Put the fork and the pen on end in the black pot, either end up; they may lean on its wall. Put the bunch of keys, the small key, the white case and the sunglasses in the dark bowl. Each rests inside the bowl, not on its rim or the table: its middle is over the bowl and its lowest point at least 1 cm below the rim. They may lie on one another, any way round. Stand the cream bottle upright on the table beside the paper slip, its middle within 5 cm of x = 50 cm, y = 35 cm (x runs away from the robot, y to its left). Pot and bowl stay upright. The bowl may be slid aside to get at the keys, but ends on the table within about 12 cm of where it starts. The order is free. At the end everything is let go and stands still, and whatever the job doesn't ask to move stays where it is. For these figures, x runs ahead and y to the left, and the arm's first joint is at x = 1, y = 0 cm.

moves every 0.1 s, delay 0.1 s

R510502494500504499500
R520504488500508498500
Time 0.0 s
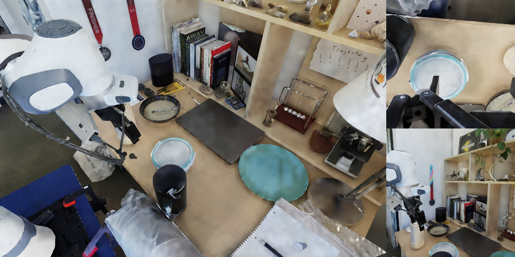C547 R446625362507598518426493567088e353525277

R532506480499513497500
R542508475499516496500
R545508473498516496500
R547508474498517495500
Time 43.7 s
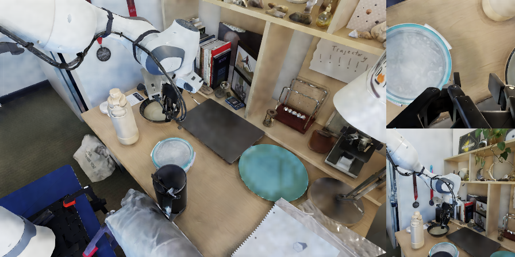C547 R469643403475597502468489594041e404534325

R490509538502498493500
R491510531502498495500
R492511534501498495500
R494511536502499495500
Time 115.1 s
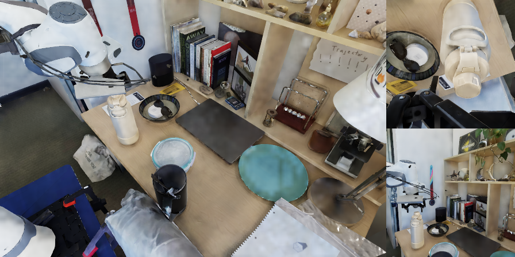C547 R422623409491592538402500479088e356522299

R502533514500494501500
R500529514500495501500
R500525514501496501500
R500517512501496500460
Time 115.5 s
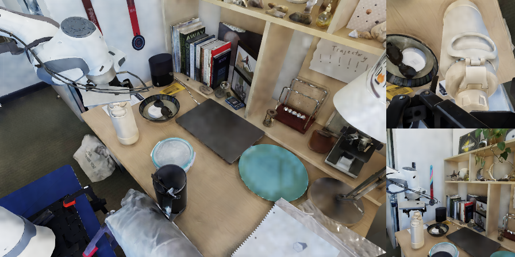C547 R422632411491592537403499477088e362522303

R500511510501497500460
R500506507501497500460
R501504506501497500460
R500503506501497501460
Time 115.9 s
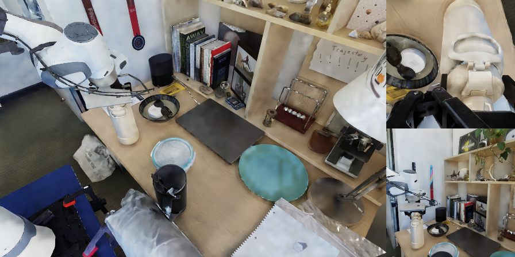C547 R422635413491592537403500477069e365522304

R500503505501497501460
R500503505501497501460
R500503505501497501490
R500503505501497501490
R500503505501497501490
R500503505501497501490
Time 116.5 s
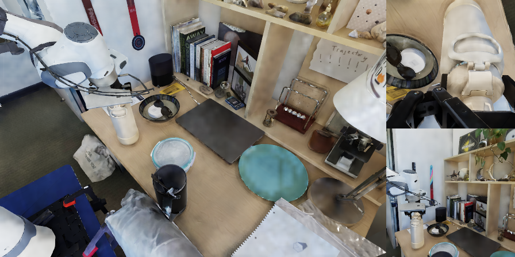C547 R422635413491592538403500476069e365522304

R500493505
R500483505
R500473504
R500464504
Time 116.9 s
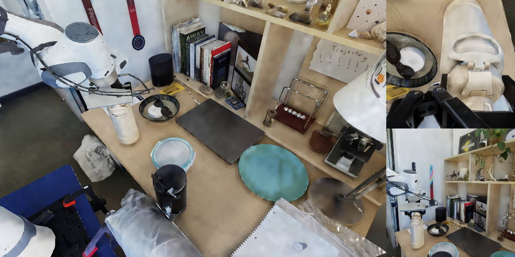C547 R422634413490592538403500475068e365522304

R502465504
R503468502
R503475500
R502479499
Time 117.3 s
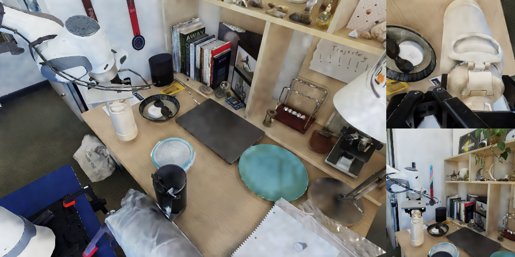C547 R422630414488592538404498474068e364522304

R502481498
R502481499
R502481499
R502481499
R495480509499499499490
R488479519
R480481530499498499490
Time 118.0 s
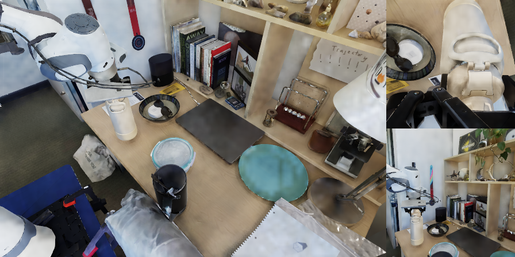C547 R421629415488592538404499473068e364522304

R474485538499498499490
R472490543499497500490
R481493534
R485496536
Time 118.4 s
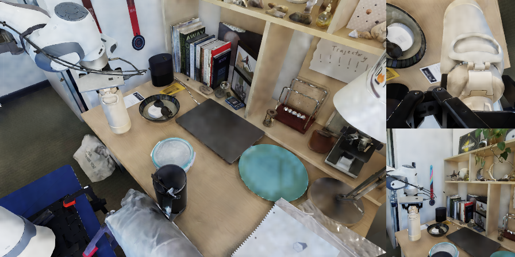C547 R412626423487592537405499468068e364522305

R487497539501500500490
R486498542501500499490
R487497539
R490502534501500500490
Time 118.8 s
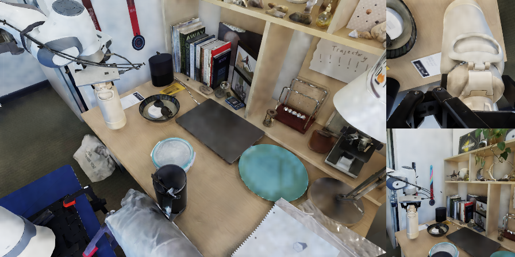C547 R406627431486592536406499466068e368522309

R494505528
R498507524
R499506521
R501505517
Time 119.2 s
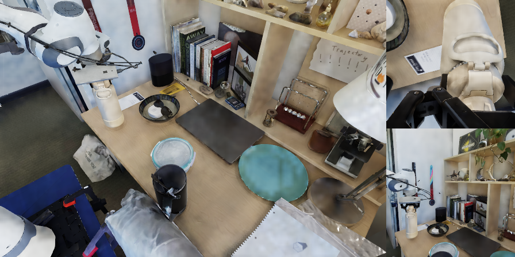C547 R402631436485592535407498464068e373523312

R502503514
R503502512
R504499511
R504499510
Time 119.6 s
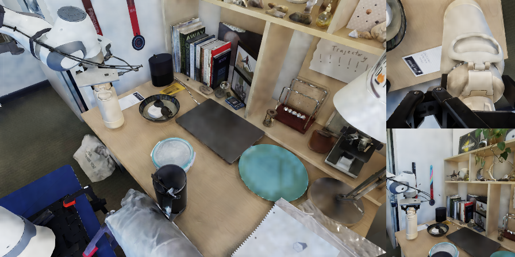C547 R401634438484592535407497464068e376523315

R503500510502502498490
R503501509
R502501508
R502501507
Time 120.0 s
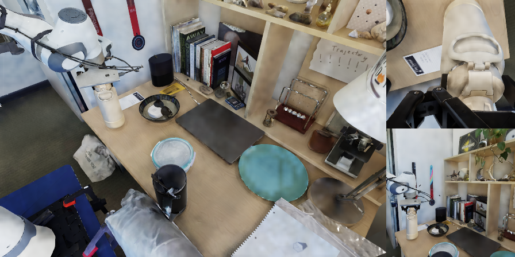C547 R402634439484592536407498464068e377523315

R502501506
R502501506
R502501506
R502501506
R502501505
R503501505
R502501505
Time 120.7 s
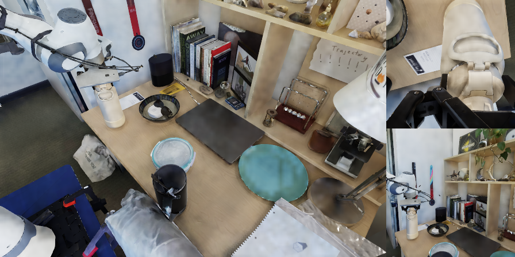C547 R402634439485592536407499465068e377524315

R502501504
R502501504
R502501503
R502501503
R502500503
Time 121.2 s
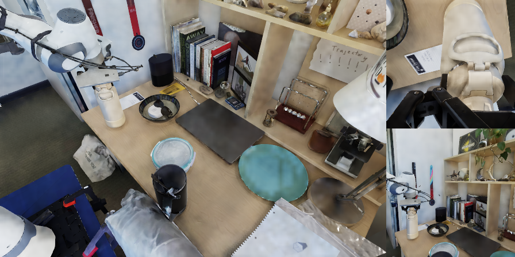C547 R402634439485592536406499465068e377524316

R502500502
R502500502
R502500501
R502501499499500500490
R502501499499500500520
R502501499499500500520
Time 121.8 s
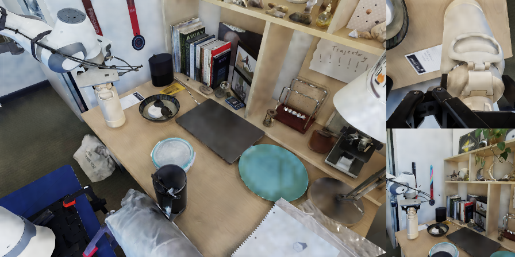C547 R402634440486592536406499465068e377524316

R501501499499500500520
R501501499499500500512
R501502498
R501503498
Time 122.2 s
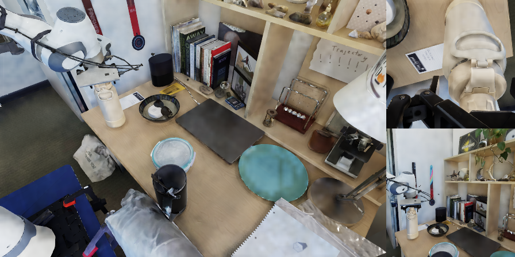C547 R402634440486592537406500465088e377524316

R500503497
R500503497
R500503497
R500503497
R500503497
R500503497
R502492493
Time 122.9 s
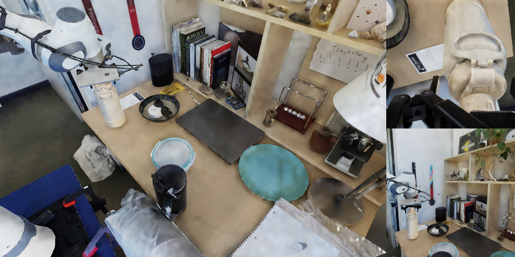C547 R402634440486592537406500465088e377524316

R503481489
R511464482499503500500
R517449476499506500500
R528456477498514501500
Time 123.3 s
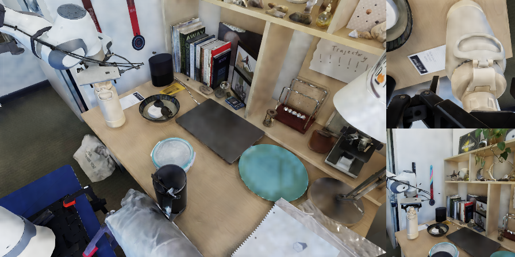C547 R404631438486593535406499466088e375523314

R534469481497520501500
R538488489496522502500
R542502496495522502500
R534505500496517502500
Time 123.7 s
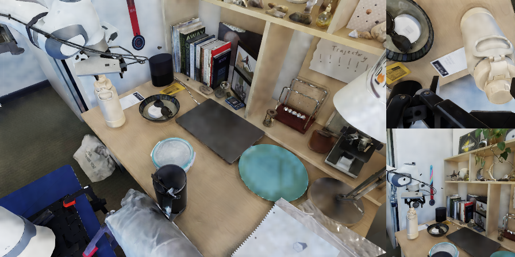C547 R415622434494593535401499485088e371522310

R533510509497515503460
R534514517498514502460
R538516521498515502460
R539520527499513502467
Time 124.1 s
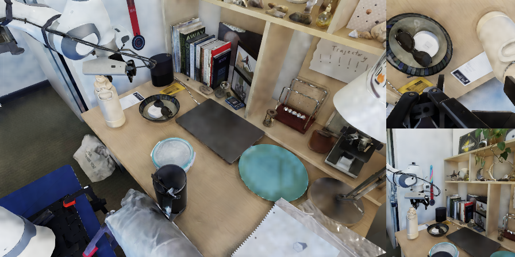C547 R426625434499595531400498502071e378523313

R538523531500512502476
R537525534500511502485
R525518529501507502494
R522519531501506502500
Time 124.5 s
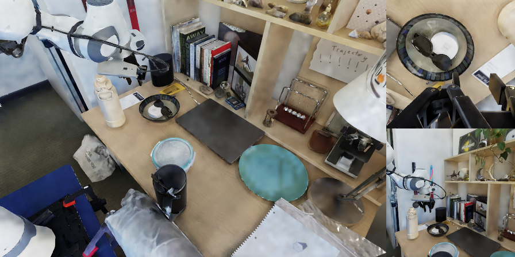C547 R437632440502596528401498515042e390527320

R523520533500507502500
R527522535500508501500
R520518529500505501500
R521521529499506501500
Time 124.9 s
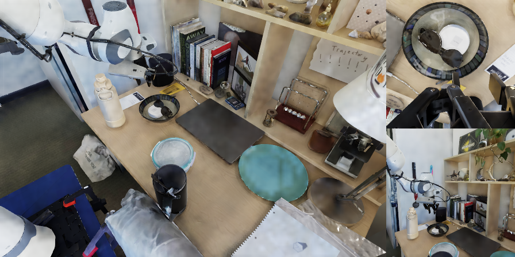C547 R445638448504596527403497523042e400534327

R523523529499507501500
R526525531498509501500
R519520525498506501500
R520522526498507501500
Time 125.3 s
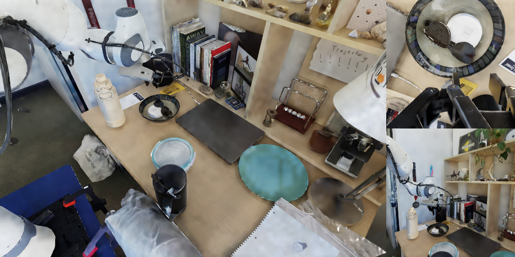C547 R451644454505596527404497529042e406539334

R522523527497508501500
R526526529497510500500
R519520524497507500500
R520523525497508501500
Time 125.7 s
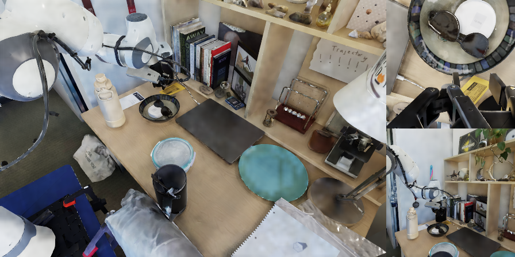C547 R458650460507597525407497538042e410547341

R522524526496509501500
R526527529496511500500
R519521525497508500500
R518523525497507500500
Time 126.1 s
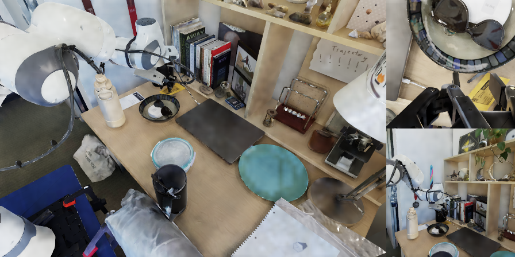C547 R464657466508597522412497547042e413556348

R517521523497507500500
R518519522497508500500
R516517521497507500500
R513515519498506500500
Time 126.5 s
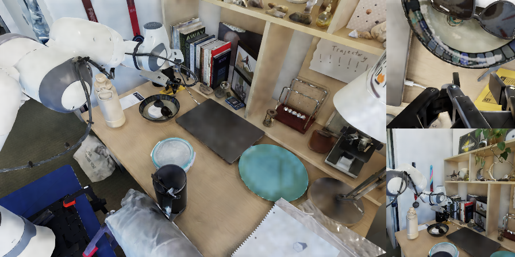C547 R469664471509598519416497554042e414566354

R510512517498505499500
R507510515498504499500
R505508513498503499500
R504507512
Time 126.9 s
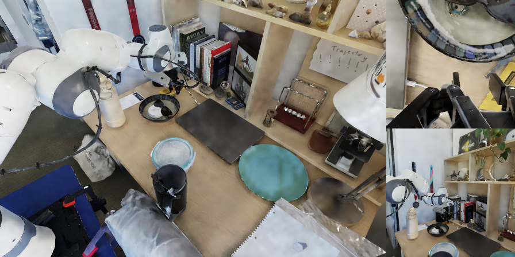C547 R473668475511598518419498559042e415575359

R503506511498502500500
R503506510
R502505509498502500500
R500504508
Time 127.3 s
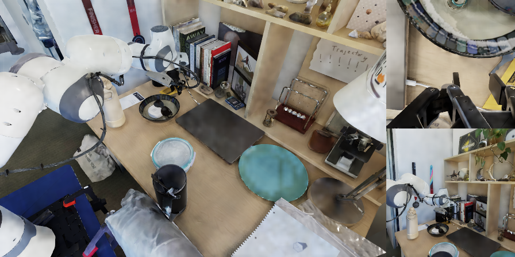C547 R475669476511598517420498560042e415579360

R498502506
R496500505
R495499504
R495499503
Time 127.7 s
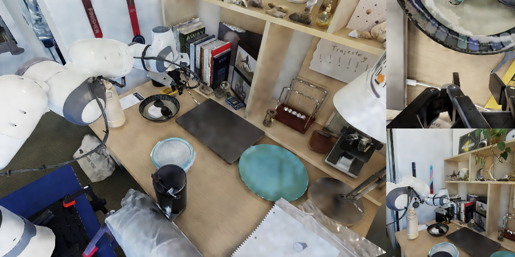C547 R476670478511598517421498562042e415582361

R495499503
R495500502
R494500502
R494500502
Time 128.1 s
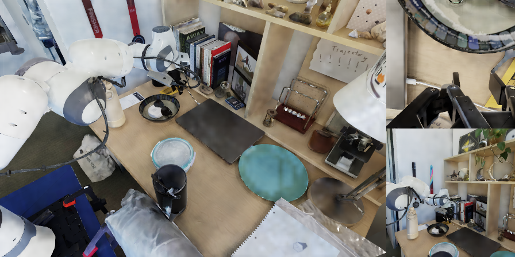C547 R476670478511598517421499562042e414583362

R494500502
R494500502
R494500502
R494500502
R495500503
R496500502
R498500501
hold
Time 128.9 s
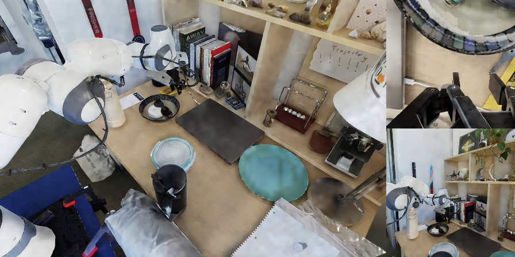C547 R475670478512598515421500561042e414583362

hold
hold
hold
hold
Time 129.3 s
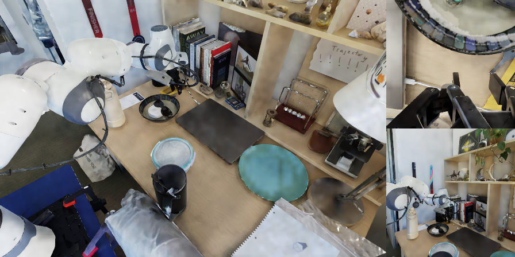C547 R475670478512598515421500561042e414583362

hold
hold
hold
hold
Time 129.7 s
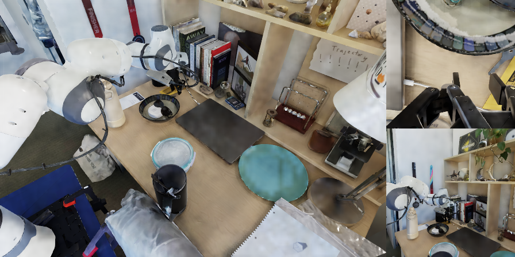C547 R475670478511598516421499562042e414583362

R500511500
R500522500
R498530497
R496534496
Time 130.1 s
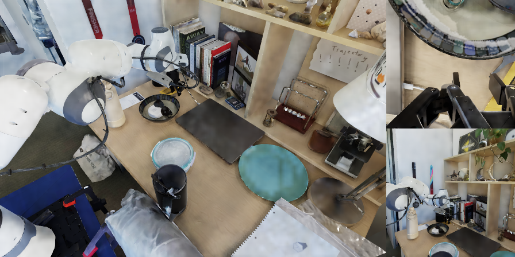C547 R474673477511598514421499562042e414584363

R492524492
R487514487
R484504483
R483496479
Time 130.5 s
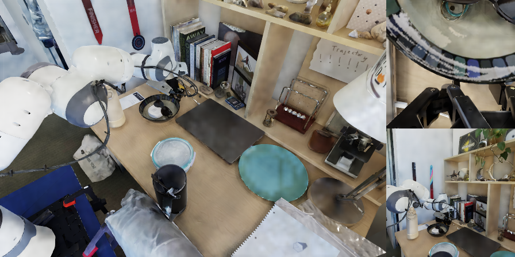C547 R473682476510598515421499561042e414585363

R482493476
R483494476
R484495477
R485496478
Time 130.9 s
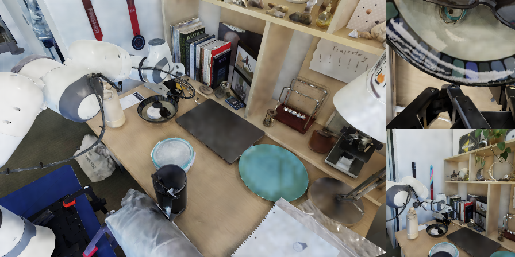C547 R470681474511598516421499561042e414579361

R485497479
R485497479
R485498479
R487498481
